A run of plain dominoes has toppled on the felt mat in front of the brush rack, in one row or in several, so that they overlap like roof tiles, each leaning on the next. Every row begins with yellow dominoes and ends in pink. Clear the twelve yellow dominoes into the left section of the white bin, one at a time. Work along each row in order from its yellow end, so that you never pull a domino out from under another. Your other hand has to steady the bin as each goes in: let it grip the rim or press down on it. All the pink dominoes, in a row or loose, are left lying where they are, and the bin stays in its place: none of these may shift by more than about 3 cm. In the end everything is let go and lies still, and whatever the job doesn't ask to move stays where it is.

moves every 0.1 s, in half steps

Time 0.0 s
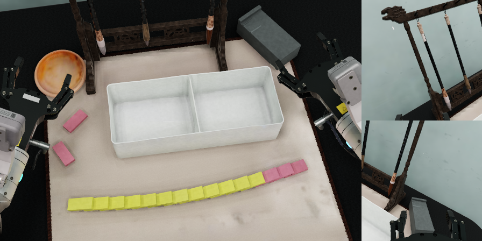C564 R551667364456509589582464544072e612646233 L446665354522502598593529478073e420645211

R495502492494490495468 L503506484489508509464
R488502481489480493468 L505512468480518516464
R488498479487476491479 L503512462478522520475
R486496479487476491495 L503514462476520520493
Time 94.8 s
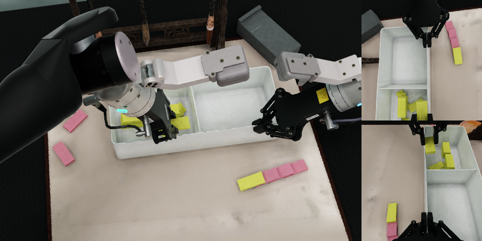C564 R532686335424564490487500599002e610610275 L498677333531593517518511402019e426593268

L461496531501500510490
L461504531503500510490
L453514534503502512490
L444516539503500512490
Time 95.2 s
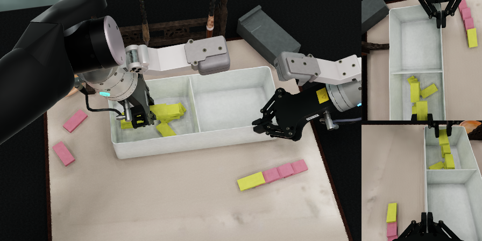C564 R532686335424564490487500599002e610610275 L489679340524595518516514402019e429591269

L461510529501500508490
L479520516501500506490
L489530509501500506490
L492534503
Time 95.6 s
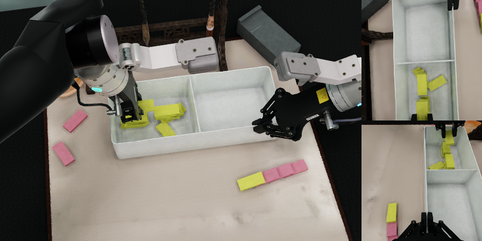C564 R532686335424564490487500599002e610610275 L483683345519596519515517403019e431592270

L494526503500502504490
L494520503
L498516502
L496516502500500502490
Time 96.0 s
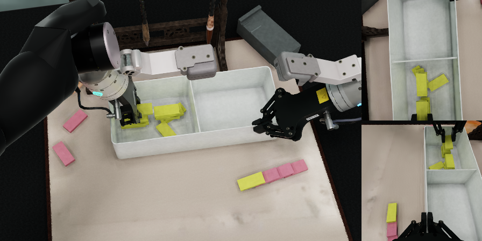C564 R532686335424564490487500599002e610610275 L482688346517597519514517402019e433594270

L496514502
L496514502500500502490
L494514503
L498508502
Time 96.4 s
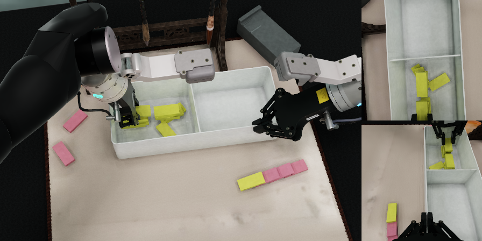C564 R532686335424564490487500599002e610610275 L481690346516597519513517402019e434595271

hold
hold
hold
hold
L500500500500500502514
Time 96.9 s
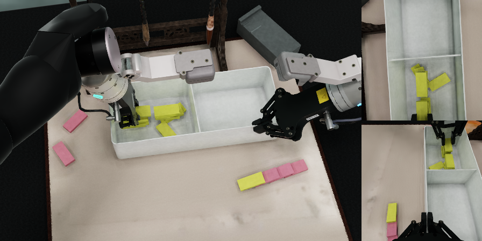C564 R532686335424564490487500599002e610610275 L481690346516597519513517402019e434595271

L500498500500500502510
L500478498500500500507
L500456500
L519442486501498492500
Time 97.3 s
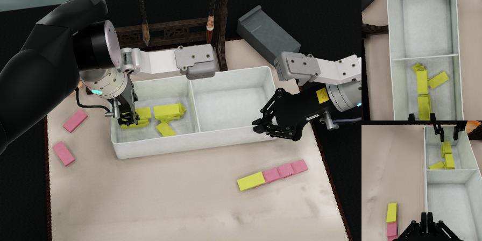C564 R532686335424564490487500599002e610610275 L482685345516597519514517402029e432593270

L539436469500498482500
L550458456500498478500
L550478454500496478500
L551494450498498480500
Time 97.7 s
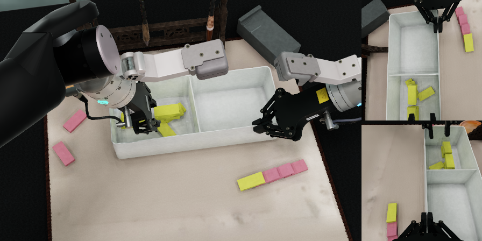C564 R532686335424564490487500599002e610610275 L491678337530594520518515403029e424592267

L548500452498498480500
L553504448498498478500
L549506450498498480500
L549508450496498480500
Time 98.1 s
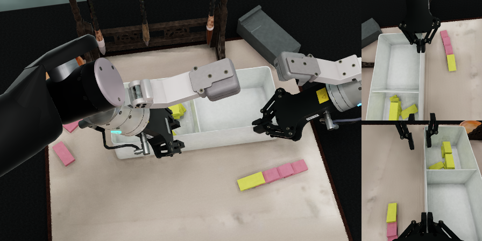C564 R532686335424564490487500599002e610610275 L501678328543588519522511403029e419598262

L553510450496498480500
L550512452498498480500
L552518454498498480500e490552475
L550524456498498480500
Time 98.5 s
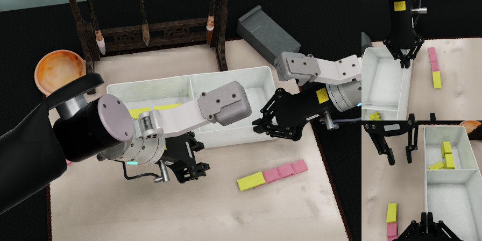C564 R532686335424564490487500599002e610610275 L510680320553582520524507403029e417605259

L548524460498498482500
L529516472497500488500
L521518486497500490500
L516524495499498490500
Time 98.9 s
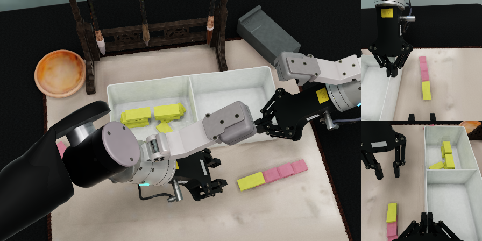C564 R532686335424564490487500599002e610610275 L518685315562576519526503403029e417612256

L516526495499498492500
L514522495499498492500
L512516497499500494500
L508516497498500496500
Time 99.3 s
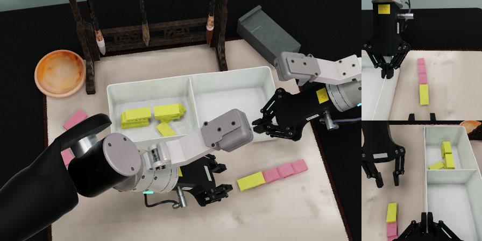C564 R532686335424564490487500599002e610610275 L520689314566573519527501404029e418616255

L510512497498500496500
L508514497498500496500
L508514497500498496500
L506512497500498496500
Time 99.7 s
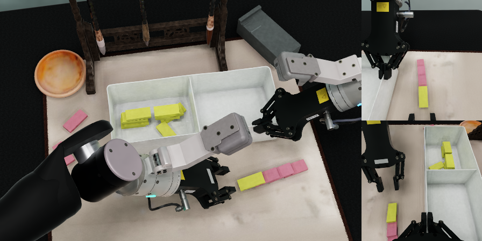C564 R532686335424564490487500599002e610610275 L522691314568571520527500404029e419618254

L504506496
hold
hold
hold
L518510506500502500508
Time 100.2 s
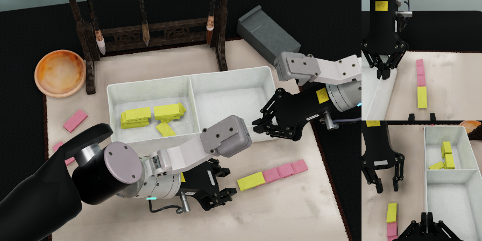C564 R532686335424564490487500599002e610610275 L523692314568570520527500404030e420619254

L529520509500502500508
L530520505498502500506
L522520502
L518516504
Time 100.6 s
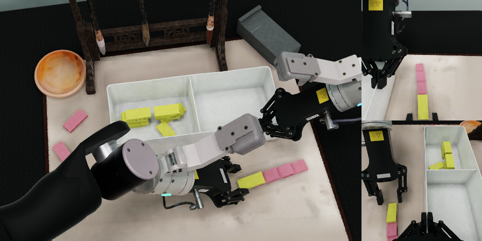C564 R532686335424564490487500599002e610610275 L528696316569570519527500404036e425621256

L516516501
L512514501
L510512501
L510512501
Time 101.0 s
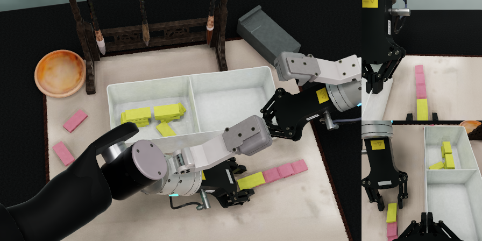C564 R532686335424564490487500599002e610610275 L530698316569570519527500404036e428622257

L512512501
L510512501
L504506500
hold
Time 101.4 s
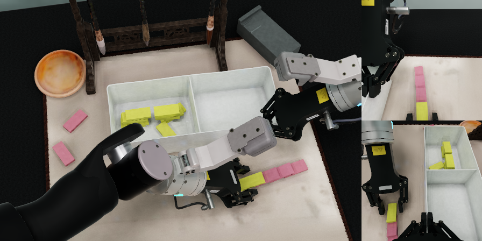C564 R532686335424564490487500599002e610610275 L532699317569570519526500404036e430622258

hold
hold
L500502498500500500473
L500502498500500500473
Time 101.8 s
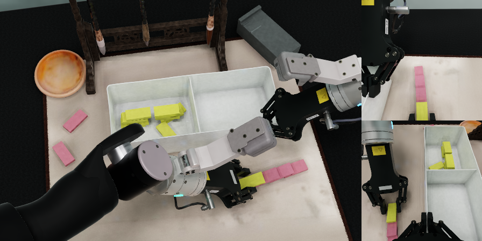C564 R532686335424564490487500599002e610610275 L532699317568570519527500404023e430623258

L500502498500500500483
L500500500500500500491
L500500500500500500491
L500500500500500500491
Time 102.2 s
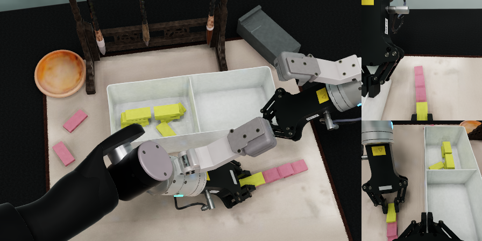C564 R532686335424564490487500599002e610610275 L532699317569570519527500404019e429622258

L500478500
L500456500
L491424513503502506490
L480404522507504511490
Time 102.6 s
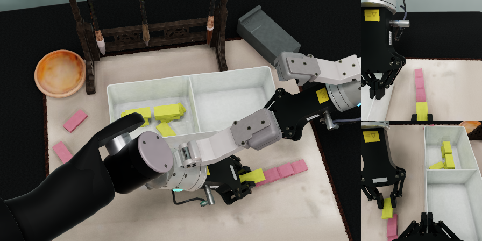C564 R532686335424564490487500599002e610610275 L530690317566573518525501403019e427618259

L462410543509506513490
L443430557509506513490
L434458562507502513490
L437480557505502510490
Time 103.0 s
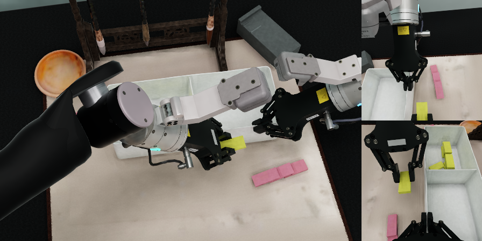C564 R532686335424564490487500599002e610610275 L520678326561577519521507402019e424608262

L445488549505502510490
L443492551505502510490
L443496551505502508490
L445500549505502510490
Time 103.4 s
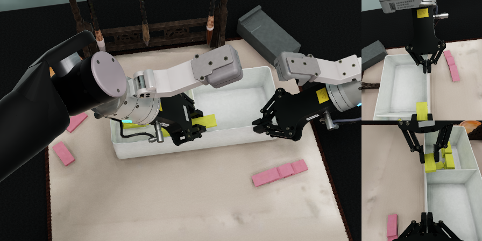C564 R532686335424564490487500599002e610610275 L508678336555581520518512402019e423603264

L448504548503502510490
L450508548503502508490
L452510544505502508490
L469506529503502506490
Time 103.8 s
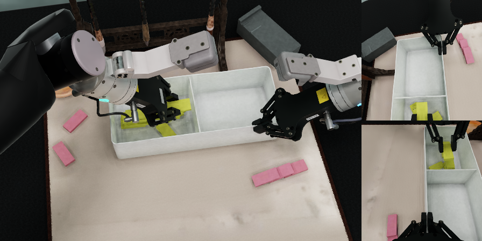C564 R532686335424564490487500599002e610610275 L499680344551584521515515402019e426601266

L482514517
L489524511502500502490
L489528507500500504490
L493522505
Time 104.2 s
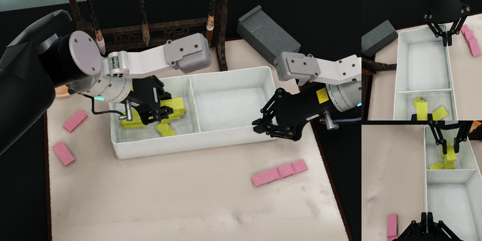C564 R532686335424564490487500599002e610610275 L496684346549584522515516402019e428602266

L495516506502500502490e508516501
L495516506
L500512504
L497510506500500500490
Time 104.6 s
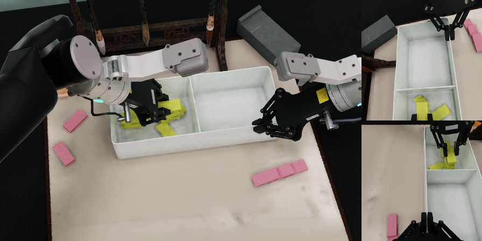C564 R532686335424564490487500599002e610610275 L495687347548585522514517403019e429604266

L498512504
L498510502500502502490
L498506500
hold
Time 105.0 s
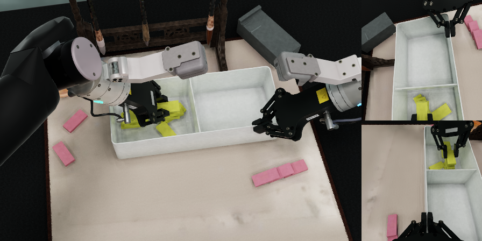C564 R532686335424564490487500599002e610610275 L495689348548585522514517402019e430605267

hold
hold
L502496502500500500514
L502496502500500500510
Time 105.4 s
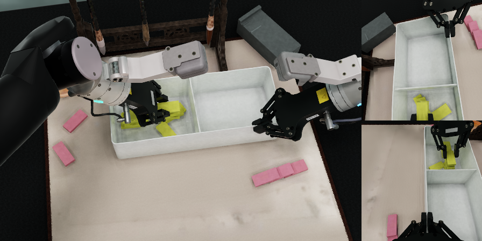C564 R532686335424564490487500599002e610610275 L495689348548585522513517402025e429604266

L484482499500500500507
L466468495
L442444495
L430428494
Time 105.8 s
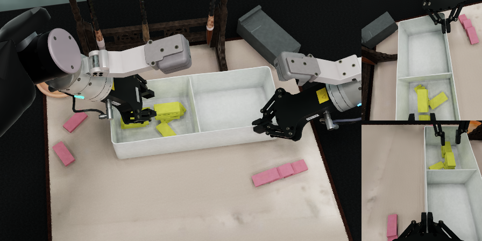C564 R532686335424564490487500599002e610610275 L489684346547586521513517402029e424602265

L422418495
L422418493
L424416493
L424416493
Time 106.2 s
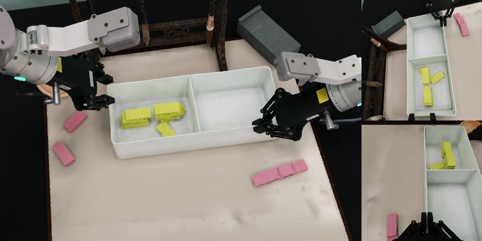C564 R532686335424564490487500599002e610610275 L471666344547586521513516402029e412593258

L454448498
L486480503
hold
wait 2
R500500500500500500529
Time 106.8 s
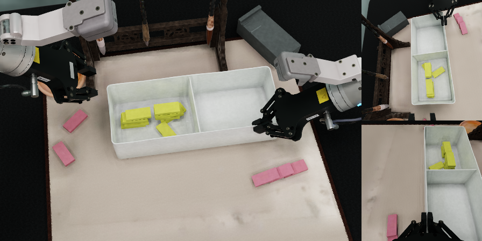C564 R532686335424564490487500599005e610610275 L467662344547585522513517402029e409590256

R500500500500500500529
R500500500500500500521
R500500500500500500505
hold
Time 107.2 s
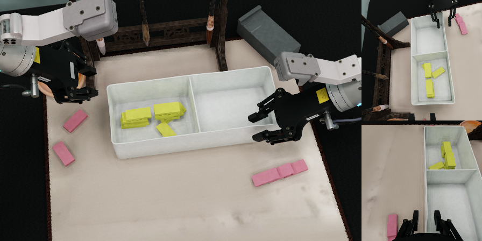C564 R532686335424564490487500599029e610610275 L467662344547585522513517402029e409590256

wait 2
R500478500
R500454500
R516426505
R529410509
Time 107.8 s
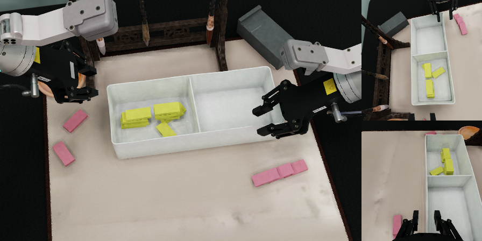C564 R534676335424565489486501599029e614606273 L467661344548585522513517402029e409590256

R557416515
R575428517
R551462513
R517486510
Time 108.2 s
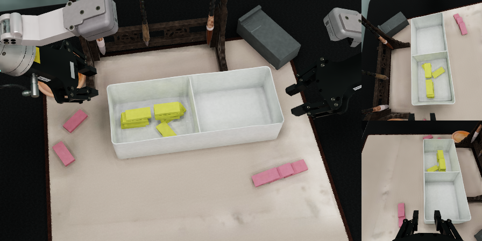C564 R545665337424565490486500599029e619601271 L467661344548585522513517402029e409590256

hold
hold
hold
hold
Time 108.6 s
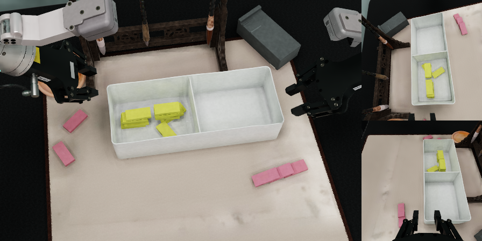C564 R545665337424564490486500599029e619601271 L467661344548585522513517402029e409590256

hold
hold
hold
hold
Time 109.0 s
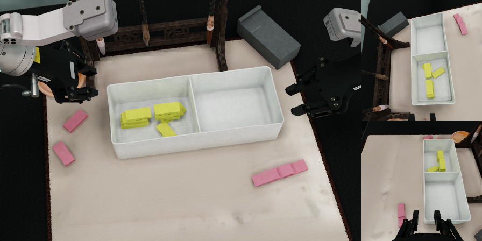C564 R545665337424564490486500599029e619601271 L467661344548585522513517402029e409590256

hold
hold
hold
hold
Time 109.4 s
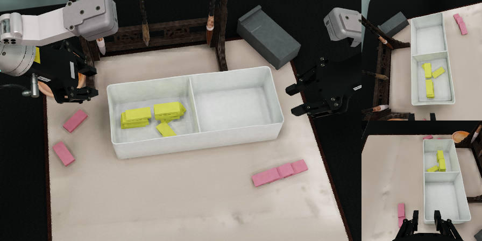C564 R545665337424564490486500599029e619601271 L467661344548585522513517402029e409590256

done
